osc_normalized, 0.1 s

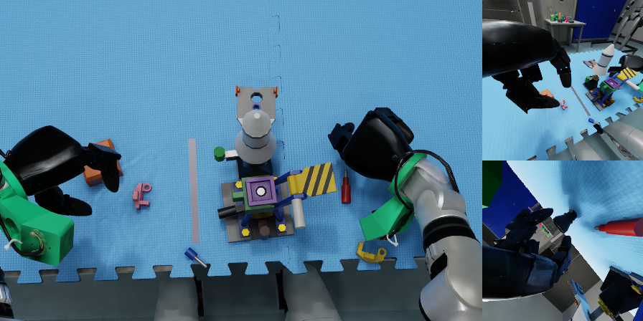R 404 -195 53, 61 -22 -77, 36 93 2, 53, tips -5 50 136, -6 112 134, -43 38 56. L 302 199 187, -19 -33 -92, -60 79 -16, 32, tips 10 -67 133, 8 -103 134, -37 -38 67. Camera 79 29 1040, 29 -2 -96, -7 -100 0

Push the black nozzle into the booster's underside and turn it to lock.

[-0.003, -0.011, -0.006, -0.002, 0.003, -0.004, -0.15, 0.000, 0.000, 0.000, 0.000, 0.000, 0.000, 0.000, 0.000, 0.000, 0.000, 0.000, 0.000, 0.000, 0.000, 0.000, 0.27, 0.000, 0.000, 0.000, 0.000, 0.000, 0.000, 0.000, 0.000, 0.000]
